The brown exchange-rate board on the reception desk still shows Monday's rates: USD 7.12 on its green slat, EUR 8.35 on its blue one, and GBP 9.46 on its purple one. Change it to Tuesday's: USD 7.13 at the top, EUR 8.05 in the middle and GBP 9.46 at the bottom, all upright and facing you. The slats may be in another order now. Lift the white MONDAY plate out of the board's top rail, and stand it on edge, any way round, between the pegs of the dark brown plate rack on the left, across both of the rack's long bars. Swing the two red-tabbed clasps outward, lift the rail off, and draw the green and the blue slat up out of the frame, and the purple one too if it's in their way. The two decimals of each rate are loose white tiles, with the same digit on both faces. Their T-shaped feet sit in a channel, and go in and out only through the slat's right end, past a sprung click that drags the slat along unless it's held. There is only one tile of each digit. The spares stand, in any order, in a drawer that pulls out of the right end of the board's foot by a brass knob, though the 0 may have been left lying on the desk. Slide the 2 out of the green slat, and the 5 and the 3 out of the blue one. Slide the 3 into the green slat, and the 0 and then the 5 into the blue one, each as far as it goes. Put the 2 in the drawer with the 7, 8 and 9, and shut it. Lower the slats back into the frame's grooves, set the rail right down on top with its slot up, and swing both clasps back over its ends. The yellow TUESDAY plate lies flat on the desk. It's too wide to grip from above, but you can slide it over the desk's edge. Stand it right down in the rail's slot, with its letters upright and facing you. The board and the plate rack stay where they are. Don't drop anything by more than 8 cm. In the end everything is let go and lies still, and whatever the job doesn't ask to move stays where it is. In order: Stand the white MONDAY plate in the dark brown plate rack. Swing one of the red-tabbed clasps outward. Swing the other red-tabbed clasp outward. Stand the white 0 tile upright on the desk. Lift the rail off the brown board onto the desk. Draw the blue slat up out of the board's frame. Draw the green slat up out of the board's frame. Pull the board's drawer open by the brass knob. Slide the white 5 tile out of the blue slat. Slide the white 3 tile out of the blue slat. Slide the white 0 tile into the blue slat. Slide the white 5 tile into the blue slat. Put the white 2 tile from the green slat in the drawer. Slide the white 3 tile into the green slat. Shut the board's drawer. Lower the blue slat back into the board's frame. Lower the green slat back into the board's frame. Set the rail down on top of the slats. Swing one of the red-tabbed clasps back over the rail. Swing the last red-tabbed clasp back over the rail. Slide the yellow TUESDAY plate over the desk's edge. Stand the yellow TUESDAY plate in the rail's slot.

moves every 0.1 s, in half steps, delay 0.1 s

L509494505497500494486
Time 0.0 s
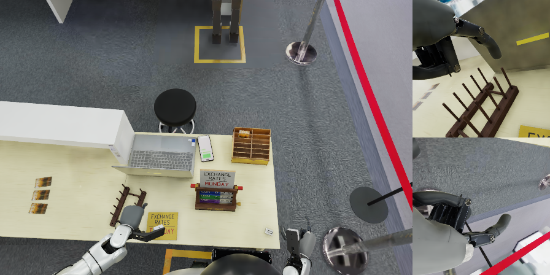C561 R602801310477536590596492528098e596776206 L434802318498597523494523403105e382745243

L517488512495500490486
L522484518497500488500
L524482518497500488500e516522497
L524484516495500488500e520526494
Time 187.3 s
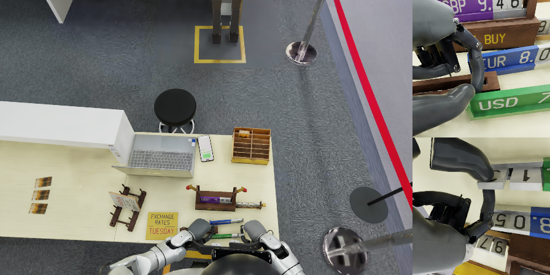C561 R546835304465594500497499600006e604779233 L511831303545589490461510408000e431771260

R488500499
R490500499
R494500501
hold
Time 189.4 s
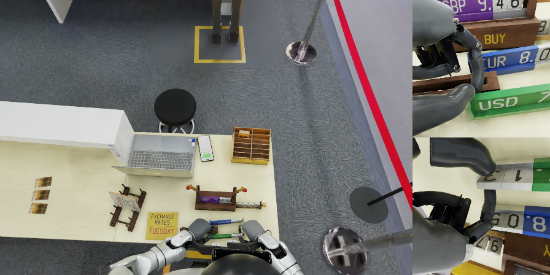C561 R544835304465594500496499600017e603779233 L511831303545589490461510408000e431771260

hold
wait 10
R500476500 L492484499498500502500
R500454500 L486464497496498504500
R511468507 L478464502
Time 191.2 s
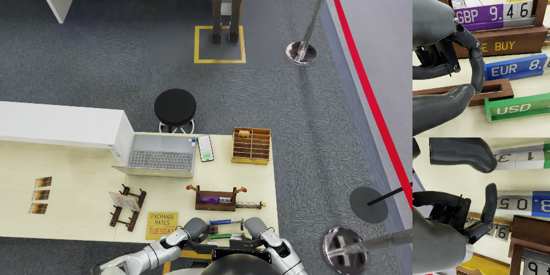C561 R546828306466594501497498600019e605779233 L506825303543589489461507408000e422770259

R520496516500502498500 L474482506500500498500
R520498516 L474482506
R520500518500502498493 L474484506500502496500
R522502520500502496493 L472486507
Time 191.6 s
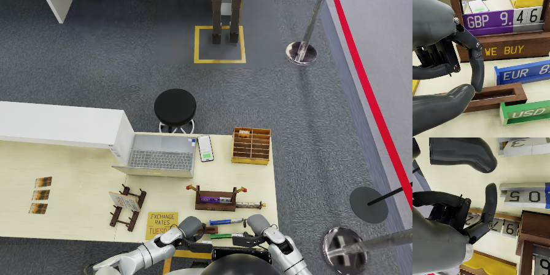C561 R550827310466594501498498600019e607778235 L501822304545589488460507408000e416768259

R524500522 L472484507
R524500520 L472484507500500498500
R524502520502502498500 L472484507498500496500
R524502520 L472484507
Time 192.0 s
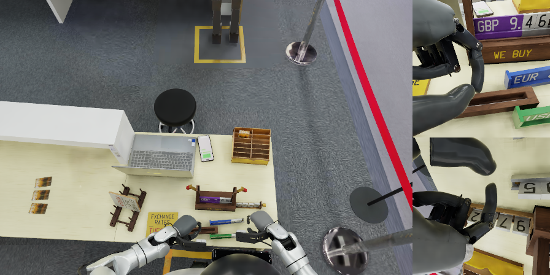C561 R555827314468595501499498600016e608778238 L495820304546588486460507409000e412766259

R524502522500502496500 L472484507500502498500
R524500522 L474486504
R522500520502502498495 L472484507500502498500
R524502520502502498495 L474482506
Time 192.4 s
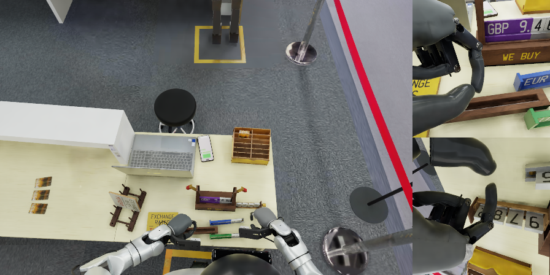C561 R559827318469595502500498600015e609777240 L490817305547587485459506409000e407764259

R522502520 L473484509500500498500
R524500522500502498500 L473484509
R524500522 L472484507502502496500
R524500522500502498500 L474482506
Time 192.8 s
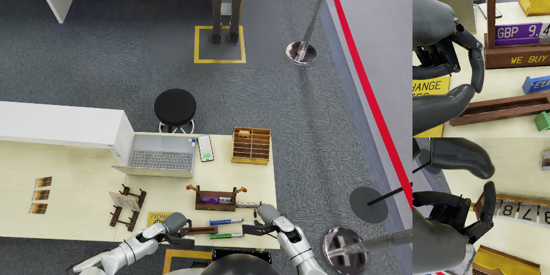C561 R563828322470595503501497600011e610776243 L484815306548586484458506409000e403761259

R524500522502502496500 L475482508
R522500520 L474484506500500498500
R522502520 L472484505
R524502522500504498500 L472484507500502496500
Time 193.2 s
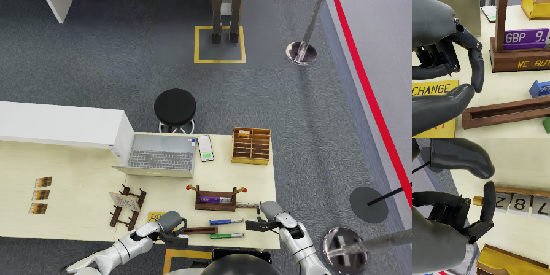C561 R567828326472596503501497600011e611775246 L479812307549586484458507409000e399758258

R524500522 L474484506
R524500520 L472486507
R524500520502502498500 L472484507500500498500
R524500522 L474482506
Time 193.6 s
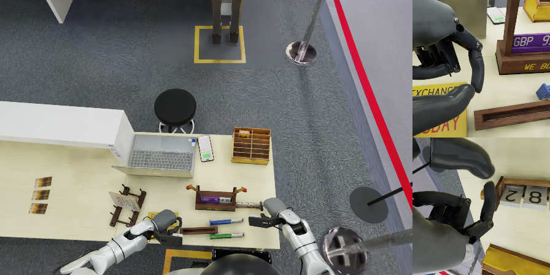C561 R572828330473596504503497600011e612774249 L474809308550585483458507410000e395756258

R522502522500502496500 L474484504500502498500
R524500522 L474484504
R520502516502500498491 L472484507500502498500
R517504514502500498491 L474482506
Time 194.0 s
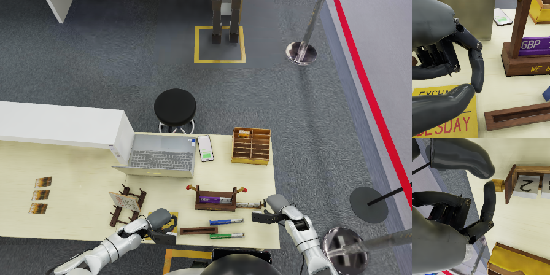C561 R576828334474596505504496600005e613773252 L468807308551584481457506410000e392753257

R515506511 L475482508500500496500
R513506513 L475482508
R513506513500502498500 L473484509
R511506513 L472484507500502498500
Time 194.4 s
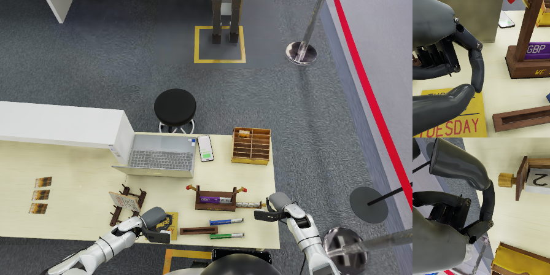C561 R579829337475597505504496600000e613772255 L463804309552583481457506410000e389750257

R511506513 L474484506
R511506511 L473484509
R507506507 L473484509500500498500
R500510502 L472484507
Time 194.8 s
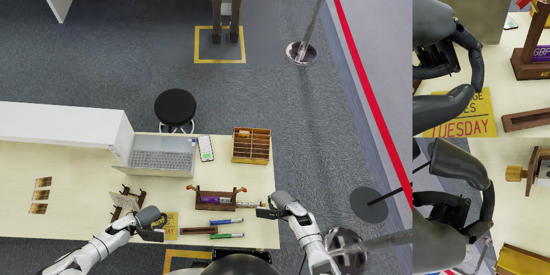C561 R582830339475597505505496600000e613771257 L459802310553582480456506411000e386747257

R498512500 L472484507500502498500
R498512500 L472484507
R498510500 L473484509502500498500
R498512500 L473482509
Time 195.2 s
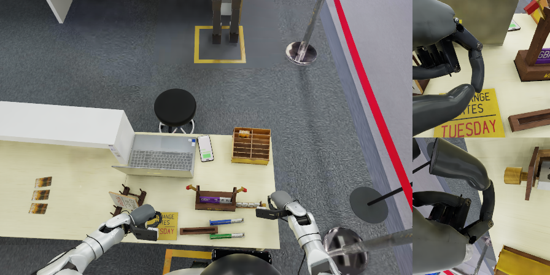C561 R582832340475597505505496600000e612771258 L453799311554581478455506411000e384744256

R498512500 L473484509500500498500
R498510500500500498500 L475484508
R496506500 L475484508500502498500
R494504501 L473482509
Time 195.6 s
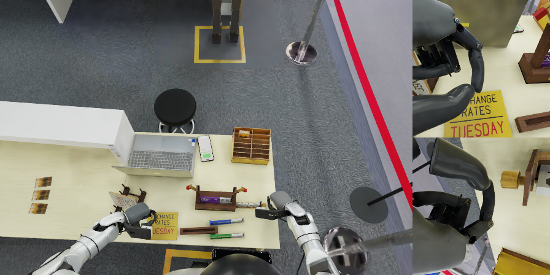C561 R582834340476597505505496600000e610771259 L447797311555580477454506411000e381741256

R494504501 L473484509502500498500
R494504499 L473484509
R494502499 L472484507500500498500
R492502499 L472482507
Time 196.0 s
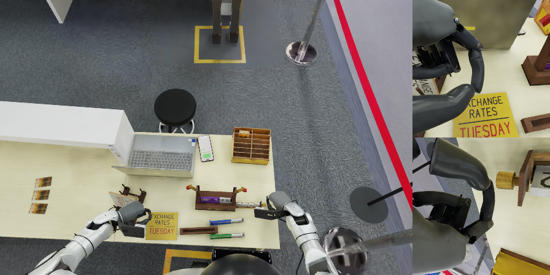C561 R581834340476597506505495600000e610771259 L442794312556579476454506412000e380738256

R492504499 L475482508500502498500
R494506499 L475484508
R484504499 L485488507
R474502500 L494494505
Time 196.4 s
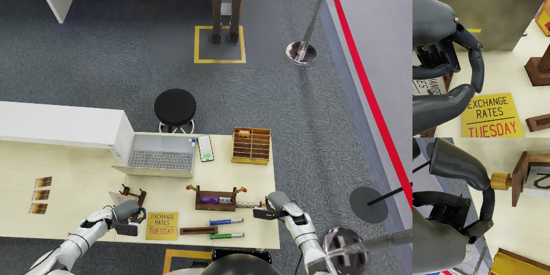C561 R579835340476597506505496600000e609772259 L437792313556579475453506412000e379736256

R474500500 L500494504
R474500500 L502494504
R472500501 L502494504
R470500499 L502496504
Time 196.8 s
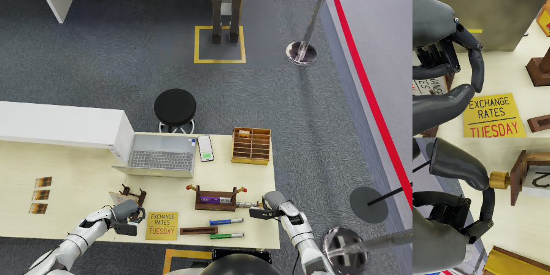C561 R575835340476597506505496600000e607772260 L436791313556579475453506412000e378735256

R470502499 L502496502
R468502499
R468502499
R468502499
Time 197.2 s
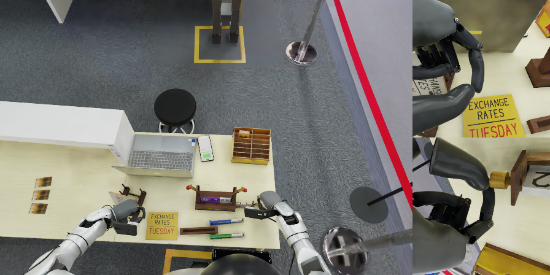C561 R570835340476597506505495600000e604773260 L437791314557579476453506412000e378735256

R468502499
R468500501
R470500501
R472500501
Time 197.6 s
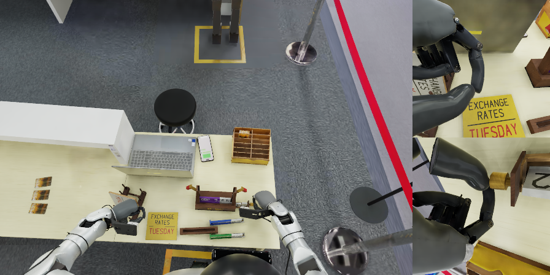C561 R564835341476597506505495600000e601774261 L437791314557579476453506412000e378735256

R474502500
R478502500
R480500500
R482500500
